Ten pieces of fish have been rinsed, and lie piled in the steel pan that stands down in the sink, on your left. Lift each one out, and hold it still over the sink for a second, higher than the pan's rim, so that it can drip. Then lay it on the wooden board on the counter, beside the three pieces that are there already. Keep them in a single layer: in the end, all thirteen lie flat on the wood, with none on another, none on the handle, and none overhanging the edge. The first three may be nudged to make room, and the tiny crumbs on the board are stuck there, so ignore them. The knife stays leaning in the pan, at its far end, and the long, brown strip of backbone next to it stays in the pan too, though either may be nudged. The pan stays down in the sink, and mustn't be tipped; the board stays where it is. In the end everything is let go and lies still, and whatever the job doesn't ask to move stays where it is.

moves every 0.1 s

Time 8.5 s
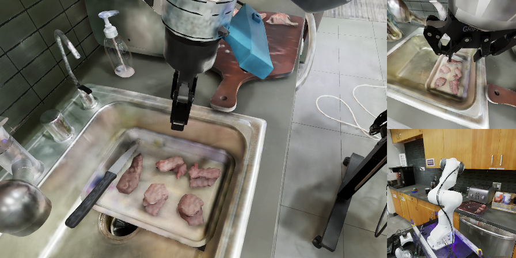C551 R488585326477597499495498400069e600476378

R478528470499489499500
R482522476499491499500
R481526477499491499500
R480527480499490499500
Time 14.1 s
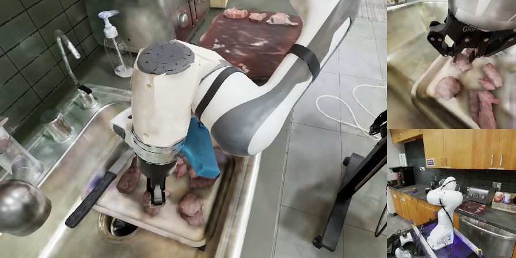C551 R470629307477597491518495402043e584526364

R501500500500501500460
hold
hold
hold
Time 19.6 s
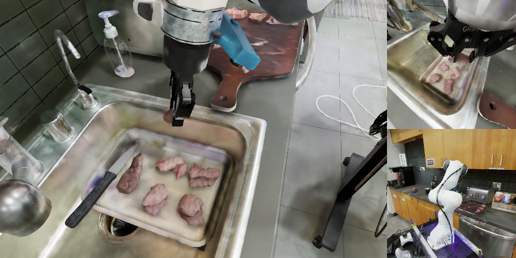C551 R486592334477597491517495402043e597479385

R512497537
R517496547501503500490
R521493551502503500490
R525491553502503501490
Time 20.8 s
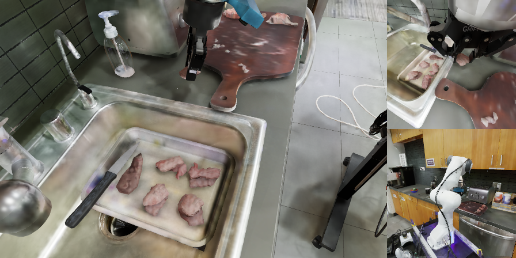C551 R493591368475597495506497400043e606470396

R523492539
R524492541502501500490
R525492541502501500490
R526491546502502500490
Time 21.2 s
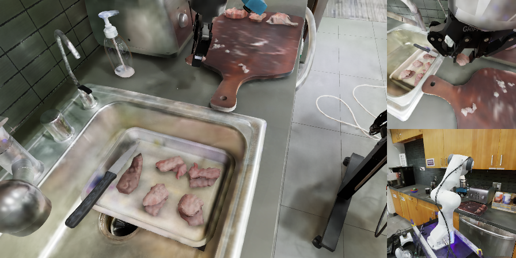C551 R496590379475597497503498400043e610467400

R523492537
R523492539502501501490
R524492540502501501490
R526492545502502501490
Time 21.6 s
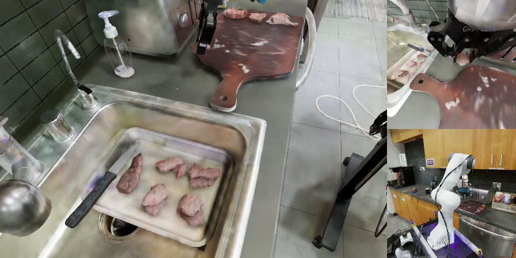C551 R499589390475597498500498400043e613465402

R523492537
R524492539502501500490
R524492540503501500490
R525492545503502501490
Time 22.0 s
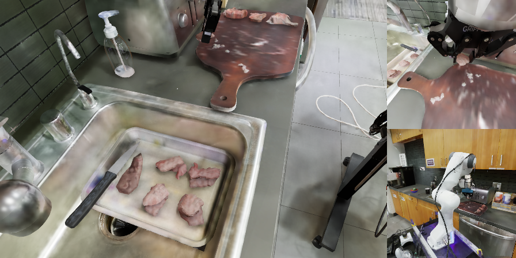C551 R502588402474597500497500400043e616463405

R523492536
R524492537
R524492538502501500490
R525492544502502500490
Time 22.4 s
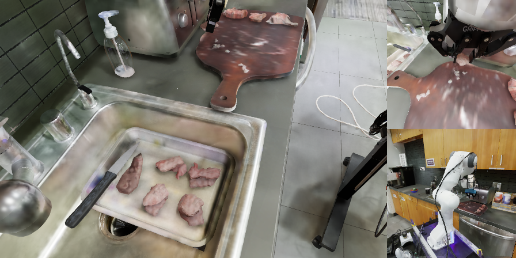C551 R505588413474597502494501400043e619462407

R522492535
R523493536502501501490
R523494537502501501490
R525494543502502501490
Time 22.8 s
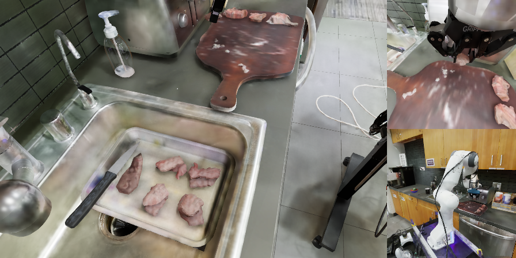C551 R509587424474596504491501400043e621461409

R522495534
R522503533
R520510528502501500490
R519515526
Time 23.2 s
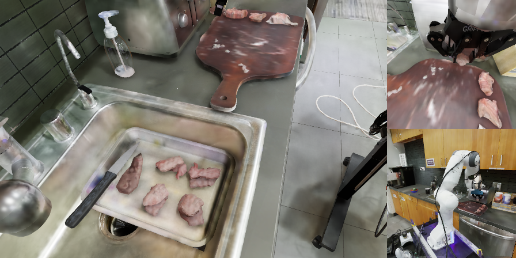C551 R512588435474596506488503401043e623461411

R515513519
R511516512
R509517508
R507518506
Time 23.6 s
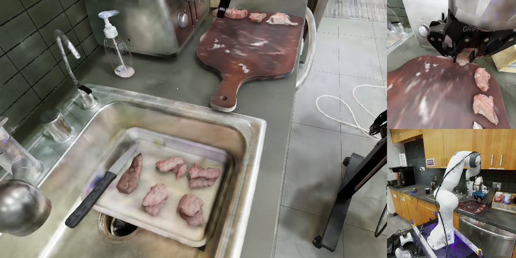C551 R514592438474596506486502401043e622462413

R507518506
R506516506502498500490
R506513505502498500490
R505512503502498500490
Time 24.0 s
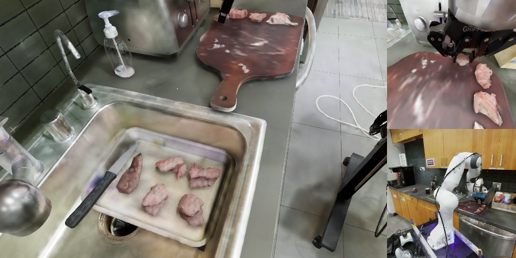C551 R515596439474596505486502401043e620464415

R504511502502498501490
R503511502503498501490
R503508502502498500490
R504506502
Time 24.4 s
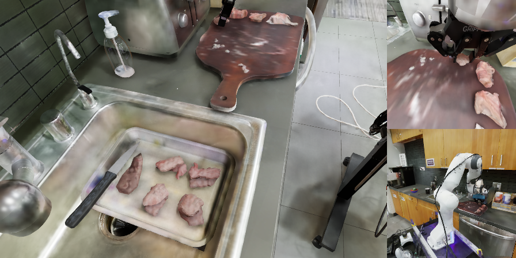C551 R515599439473596505487502401043e619465415

R503502502
R503501502
R503500503
R503500503
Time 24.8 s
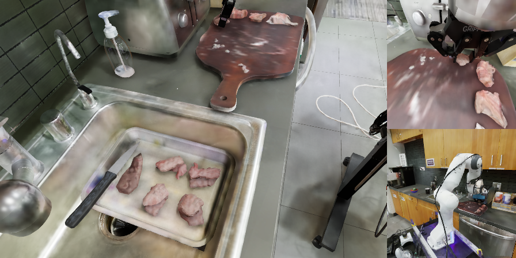C551 R515599439474596505488502401043e619466415

R502500502
R502500502
hold
hold
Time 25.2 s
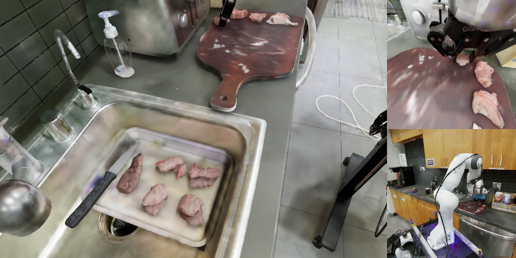C551 R516599440474596506488503401043e619466416

R502500499
R502500499
R502500499
hold
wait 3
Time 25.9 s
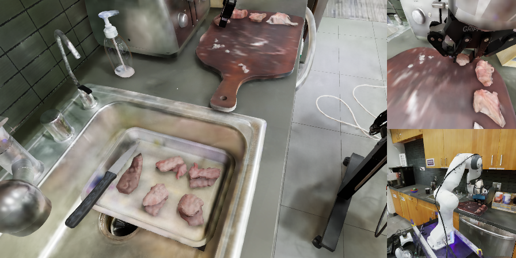C551 R516600440473596506488503401043e619466416

R501499500501500500515
R501499500501500500515
R501499500500500500515
R500499499500500500509
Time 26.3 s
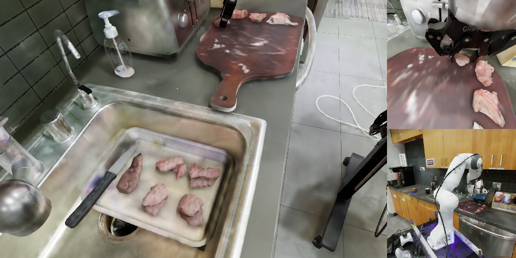C551 R516600440473596507488503401057e619465415

hold
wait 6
R501483499
R500466498
R498456481499500498500
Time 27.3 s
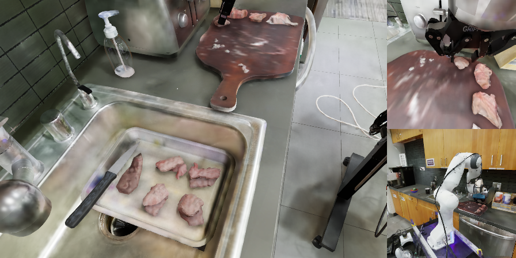C551 R515595440472596507488504401058e620464414

R497451463498500496500
R497466451498499495513
R497482447498499495513
R498496447497500495510
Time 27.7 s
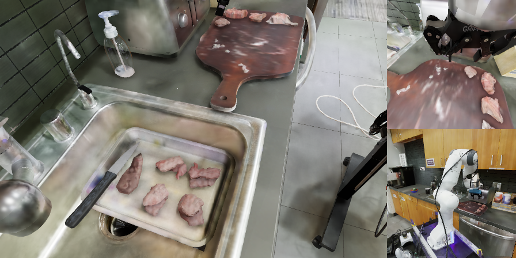C551 R512585427474596507489504401070e624459407

R499503462497500496500
R498505464497501496500
R496505464498501496500
R494504457498501496500
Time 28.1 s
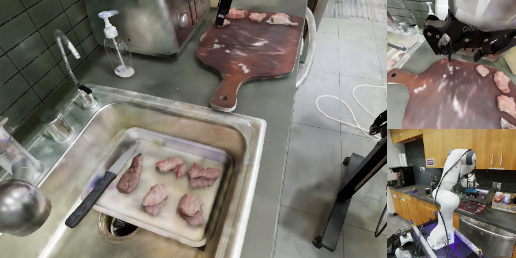C551 R512585415477597505489502401070e623458404

R494503465499500496500
R493503464499500496500
R491503464499500496500
R489503460499500496500
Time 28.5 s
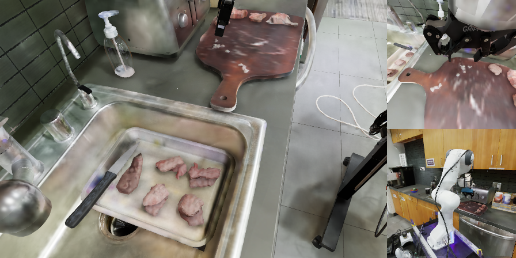C551 R511586403479598504488501401070e622458400

R489503469499499497500
R488505466499499496500
R487506465499500496500
R485508459499500496500
